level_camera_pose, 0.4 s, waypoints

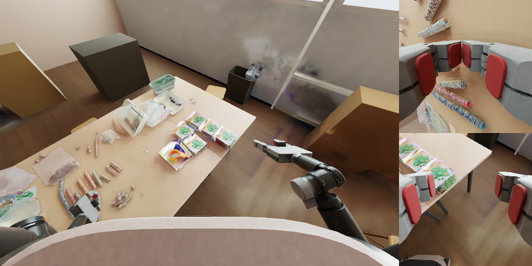R 397 681 456, -1 67 74, 100 1 1, 105. L -704 997 232, -41 71 57, 40 70 -58, 12. Base. Camera 1007, 0 79 61, 100 0 0
R599670364499567574600501501105 L324749308459571557540570442012 B500500500

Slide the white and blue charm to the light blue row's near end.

R599670364498567574600502501106 L325749310456571556543571444012
